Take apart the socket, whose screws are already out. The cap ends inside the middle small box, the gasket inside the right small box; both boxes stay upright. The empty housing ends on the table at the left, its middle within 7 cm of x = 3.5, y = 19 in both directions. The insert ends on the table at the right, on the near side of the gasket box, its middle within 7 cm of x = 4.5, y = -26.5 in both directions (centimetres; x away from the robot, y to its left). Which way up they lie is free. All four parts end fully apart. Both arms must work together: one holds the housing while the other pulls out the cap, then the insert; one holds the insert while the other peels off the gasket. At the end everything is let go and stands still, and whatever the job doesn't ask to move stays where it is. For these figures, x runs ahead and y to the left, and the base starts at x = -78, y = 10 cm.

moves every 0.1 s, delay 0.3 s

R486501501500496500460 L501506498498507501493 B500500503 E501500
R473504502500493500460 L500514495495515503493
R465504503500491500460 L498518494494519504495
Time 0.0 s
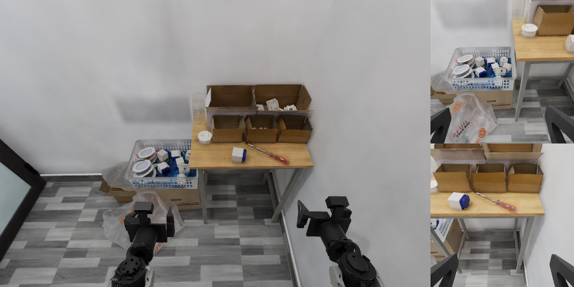C549 R578655328501535594600500499089e571648169 L456662326499539592600503500089e460647167 E500549

R467505503500491500479 L493519494494518505500
R469505503499491500495e513502506 L497518493494518504500
R468505503499491500500 L498517493494518504500
R468504503500491500500 L497518493494518504500
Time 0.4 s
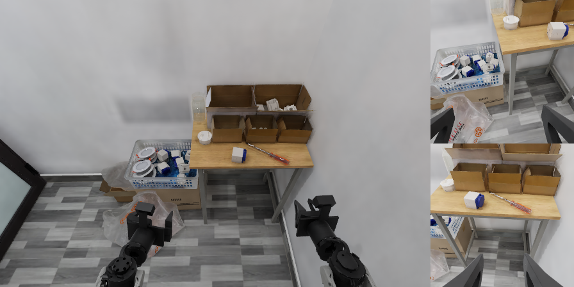C549 R567655329492535593600500508036e573648170 L458666325516544588598505480082e447646168 E500549

R467505503500491500500 L496517495494518504500
R467506502500491500500 L497516496495518504500
R468505503500491499500 L497515496495518504500
R468504503500491499500 L497516495495518504500
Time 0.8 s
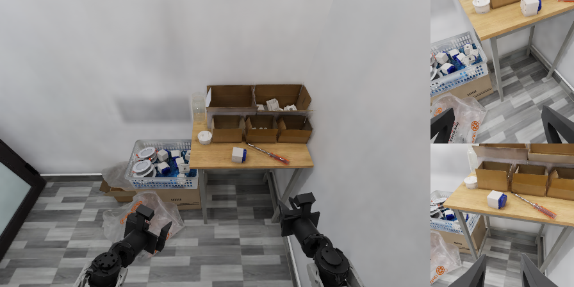C549 R554657330480535591598501521033e577649173 L458673322535552578589506455082e428642171 E500549

R468504504500491500500 L497516495495518504500
R468505503499491500500 L496516496495518504500
R468505503499491500500 L495515497495518504500
R471504503500492500500 L494513498496516504500
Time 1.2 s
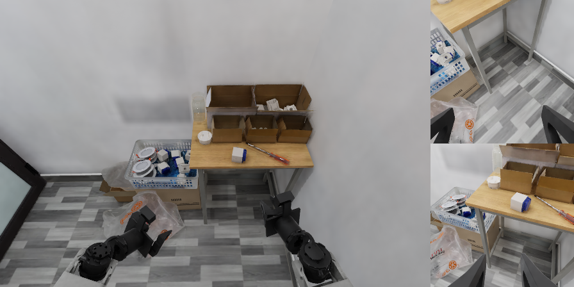C549 R538658331467535588593500536033e579651178 L459679319553560560572506431082e410637180 E500549

R476504503500494500500 L494511499497513504500
R481504503500495499500 L495509499497511503500
R489503501500497500500 L497505500498506502500
R492503501500497500500 L497504501499505502500
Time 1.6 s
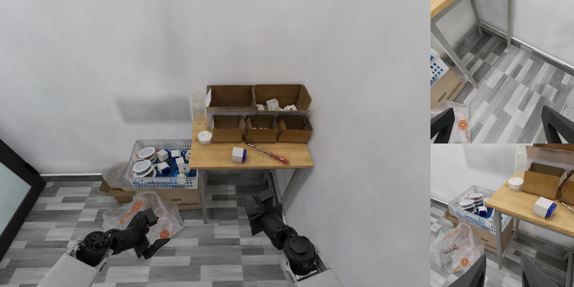C549 R526659332457535583589500546033e580653183 L459685317562566542554504416082e400632189 E500549

R490504500 L498506499498506501500
R490504500499497500500 L499506498498506501500
R490502500 L495504500499504502500
R492502501500498500500 L496504499499504501500
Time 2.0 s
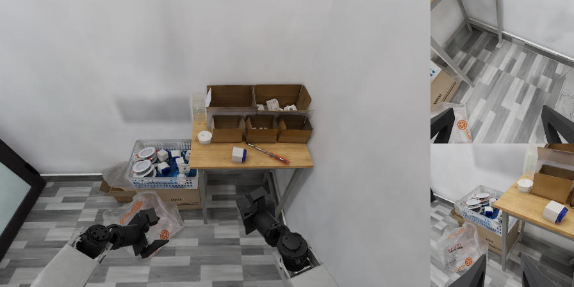C549 R522660333453535581587500550033e580653186 L460687316565568534545502411082e396631194 E500549

R492503500 L497504499499504501500
R492503500499498500500 L498505499499504501500
R494503500 L498504499499504501500
R496502500 L497503500
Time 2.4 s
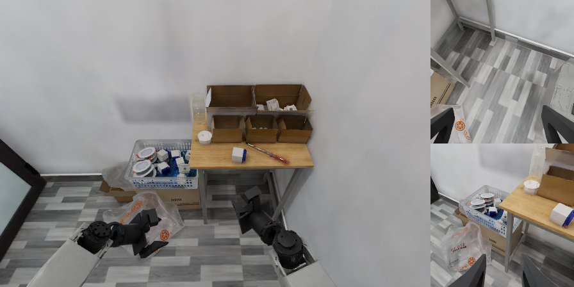C549 R518659333451535580585500552033e580654188 L459688316565570530541501409082e394630197 E500549

R499503499 L497502500
R499503499 L498501499
R499503499 L498502499
R499503499 L499501499
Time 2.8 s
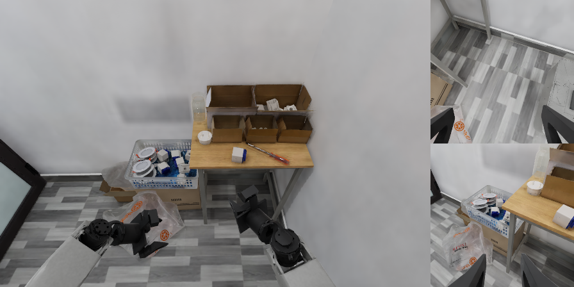C549 R517659334450535579584500554033e580654189 L459689316566570527537501407082e393630199 E500549

R499502499
hold
hold
B505501495
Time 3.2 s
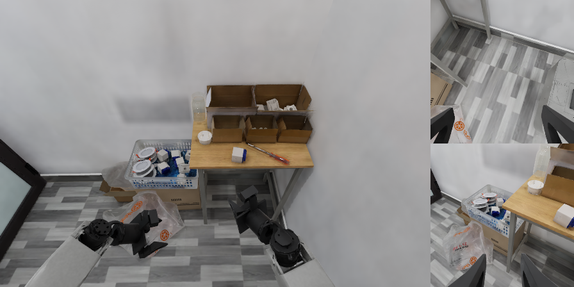C549 R517660333450536579584500554033e580654189 L459689316566570527537501407082e393630199 E500549

B510503490
B514504486
B518505485
B519506483
B519506483
B519506483
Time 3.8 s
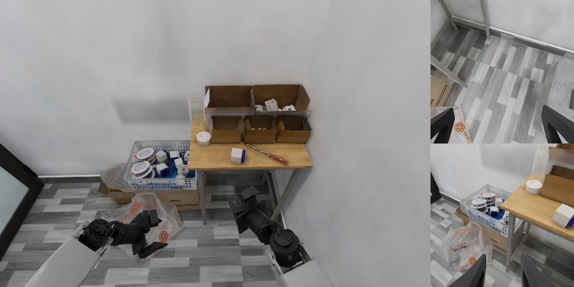C549 R517660334450536579585500553033e580654190 L459689317566571526536501407082e393630201 E500549

B519506483
B519506483
B519507483
B519507483
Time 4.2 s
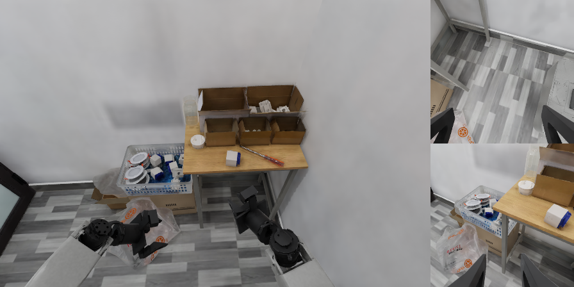C548 R513655333450536579584500554033e577649188 L456684316566571526536501407082e390624199 E500549

B519507484
B519506484
B519506484
B519506483
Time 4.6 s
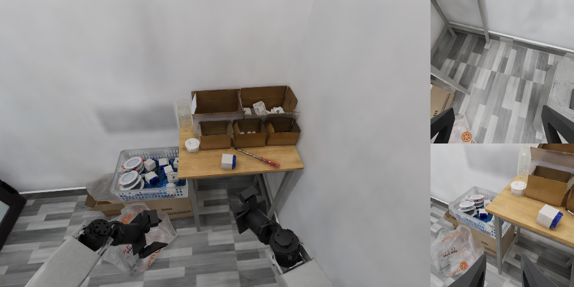C548 R513657332450536579585500553033e576651187 L456686315566571526536501407082e389626199 E500549

B519507483
B519507483
B519507483
B519506484
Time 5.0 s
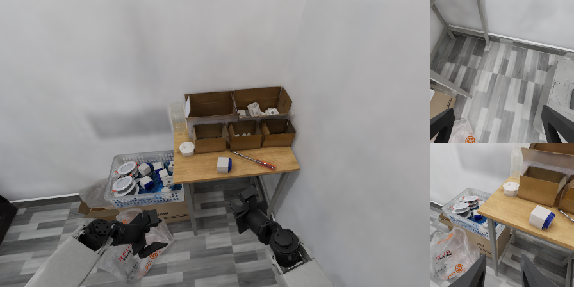C548 R517653329451536579585500553033e578647184 L459682312566571526535501406082e392623196 E500549

B519506484
B519506483
B519507483
B519507483
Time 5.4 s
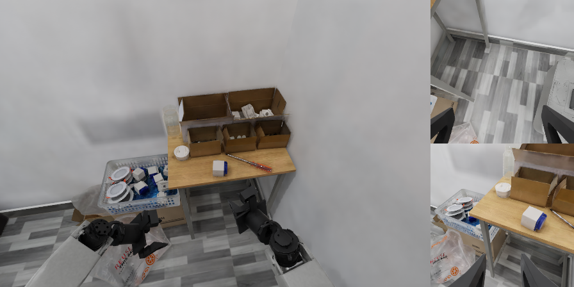C548 R514656334450536579584500554033e577650189 L456685316566571526536501407082e391625199 E500549

B519507483
B519507484
B518506484
B518506484
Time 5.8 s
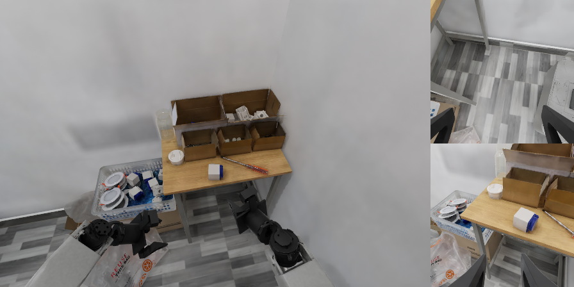C547 R516652335449536578584500554033e580646191 L458681317566571527537501407082e394621200 E500549

B518506483
B519507483
B519507483
B519507483
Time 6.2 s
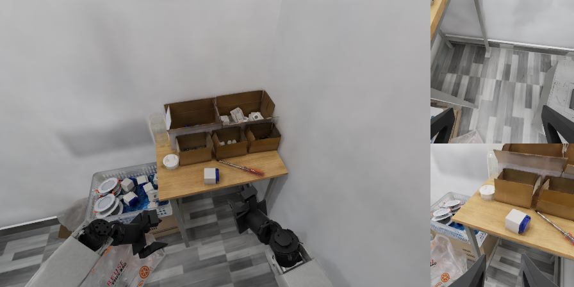C548 R516656332450536579585500553033e579650187 L458685315566571526536501407082e392625199 E500549

B519507484
B519507484
B519507484
B519507483
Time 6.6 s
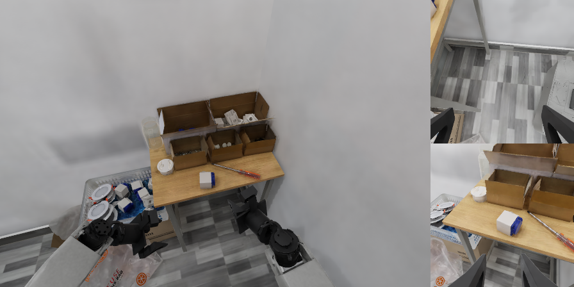C548 R515656330451536579585500553033e577650185 L457685313566571526535501406082e390626197 E500549

B518506483
B518506483
B518506483
B519506483
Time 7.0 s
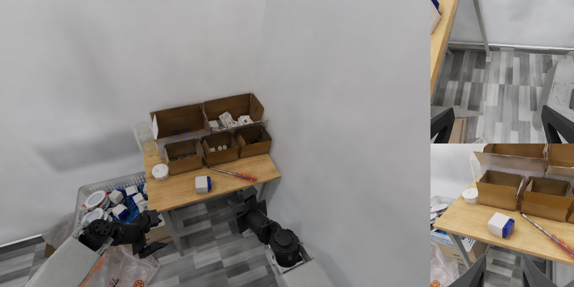C549 R517654332450536579584500554033e581648187 L460683314566571526536501407082e394624198 E500549

B519506483
B519506484
B519506484
B519506484
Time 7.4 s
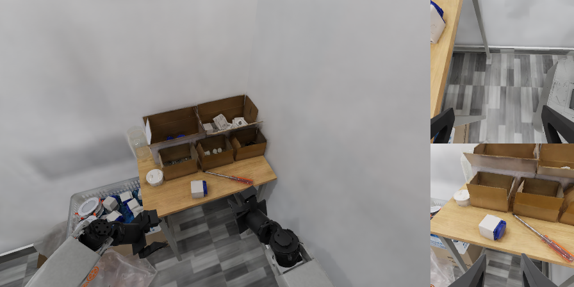C548 R511655334450536579584500554033e574650190 L453684317566571526536501407082e388625200 E500549

B519506484
B519505483
B519505483
B519504483
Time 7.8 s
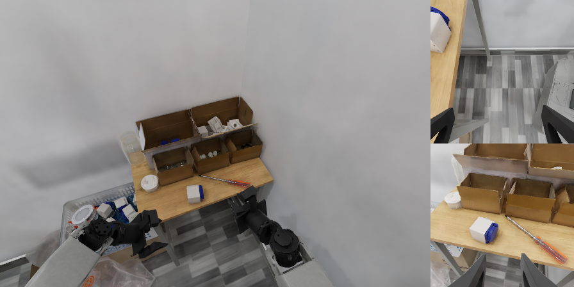C549 R513660330450536579585500553033e576654185 L456689313566571526536501407082e389629197 E500549

B519504483
B520504483
B520505484
B520505484
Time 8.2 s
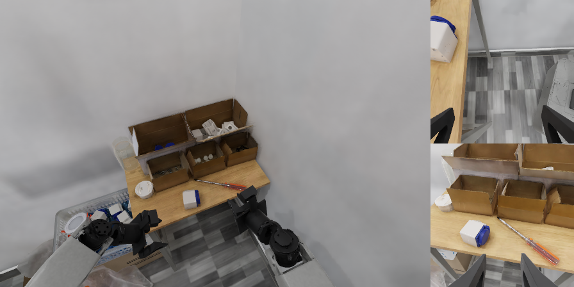C548 R515656332450536579584500554033e578650187 L457685314566571526536501407082e391626198 E500549

B520505484
B519504483
B519504483
B519504483
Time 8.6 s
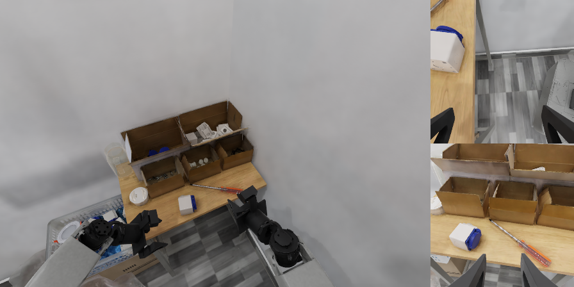C548 R515657333451536579585500553033e576651188 L457686316566571525535501406082e390626200 E500549

B519504483
B520505484
B520505484
B520505484
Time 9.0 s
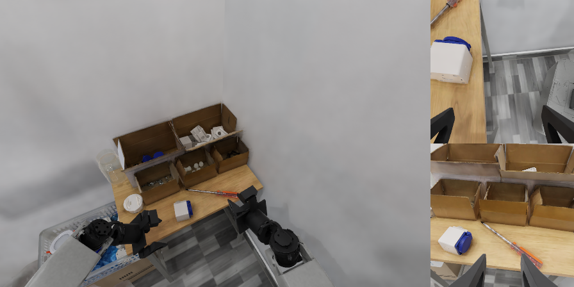C548 R513656332450536579585500553033e575650187 L455685315566571526536501407082e388626199 E500549

B520505484
B519504483
B519504483
B519504483
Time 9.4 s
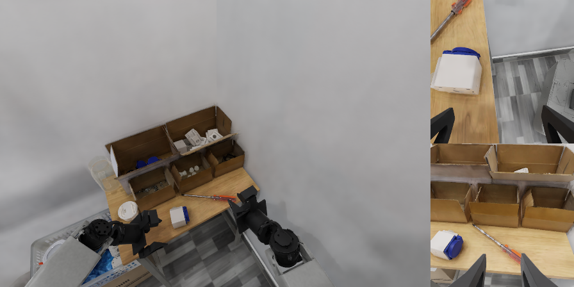C548 R512658332451536579585500553033e574652187 L455687315566571525535501406082e388627200 E500549

B519505483
B520505484
B515504489
B510502494
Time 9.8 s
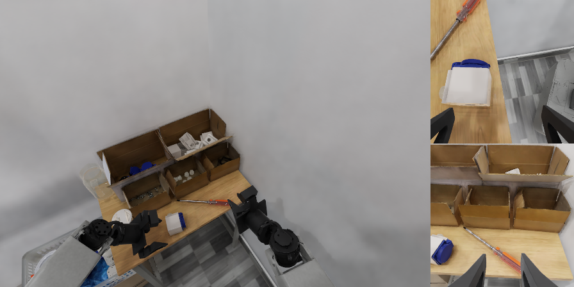C548 R517656332450536579585500553033e579650187 L459685315566571526536501407082e393625199 E500549

B506501497
hold
hold
hold
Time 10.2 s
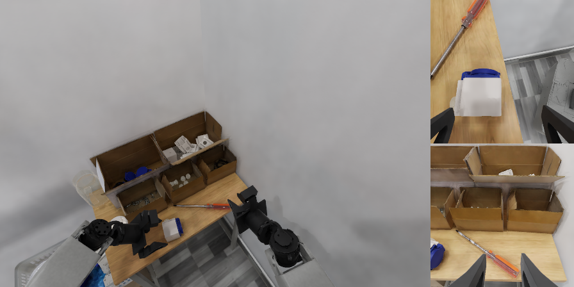C548 R515655331450536579584500553033e578650186 L457685313566571526536501407082e391625197 E500549

hold
R498500501504498493500 L504511510498500505500
R495500501508497487500 L508520519496499509500
R496500501507497490500 L507513521497499507500
R499499503506497491500 L508508521499499504500
R499500503506497489500 L507511517499500505500
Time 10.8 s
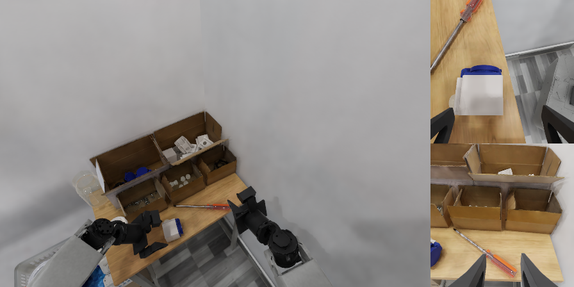C548 R513656330452537579583490555033e580650187 L458690315560576523536500407082e392626200 E500549

R497500502506497490500 L507514514498500505500
R499500502504499493500 L507507511
R499500502504499493500 L506505508500500501500
R498499501505498493500 L505507504
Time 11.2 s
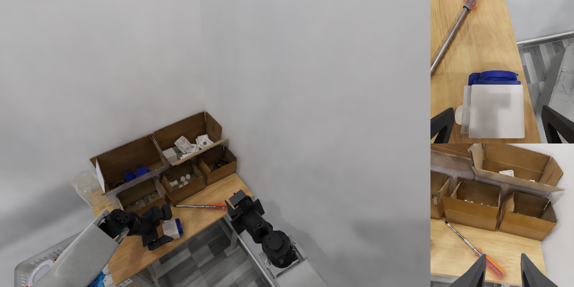C548 R512656331453536581579475557033e585650190 L460695321555581522536500407082e395629208 E500549

R498499501504498493500 L505507504
R500500502504499494500 L506507503
R498500502504499495500 L506506503
R499500501503499496500 L504504503
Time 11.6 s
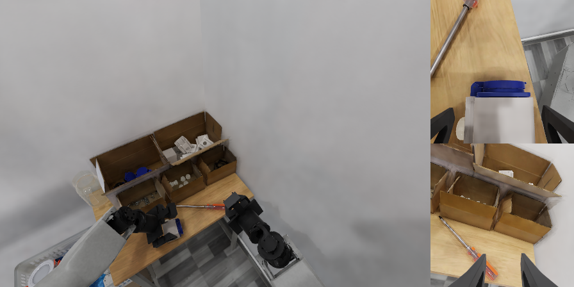C548 R512656331455536582575465556033e588650192 L462697323554582521536501407082e397631211 E500549

R497500501505497491500 L502501503
R496499503509496485500 L501500502
R497499503506497489500
R502499503502500496500
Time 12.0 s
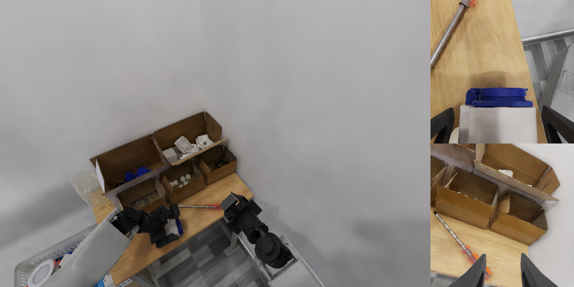C548 R511656331457536583571458556033e590649194 L464699323554582521536500407082e399632211 E500549

R502499502
hold
hold
hold
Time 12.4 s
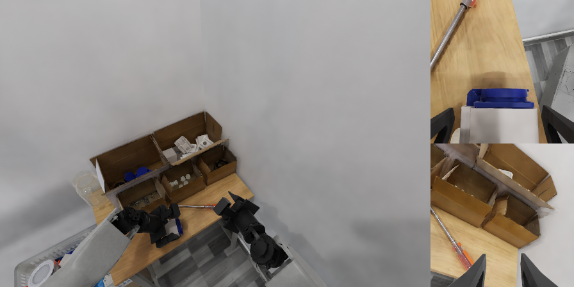C548 R510656332459535584564446555033e594649198 L464699323554582521536500407082e399632212 E500549

L500500501499500500460
L500500501499500500460
L500499500500499500460
L500499499500500500460
L501500498500500500460
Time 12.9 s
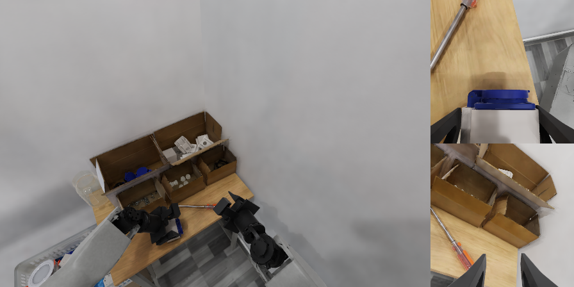C548 R510656332459535584564446554033e594649198 L464699324554582521536500407066e399633212 E500549

L500500499500500500460
L500488500506501504490
L500476500513502508490
L501471499516502509490
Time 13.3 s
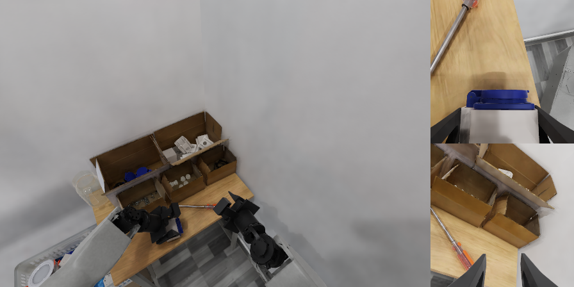C548 R510656332459535584564446554033e594649198 L464699324554582521536500407064e399632212 E500549

L497475500516502509490
L500485500516502509490
L504493500516503509490
L505497502516503509490
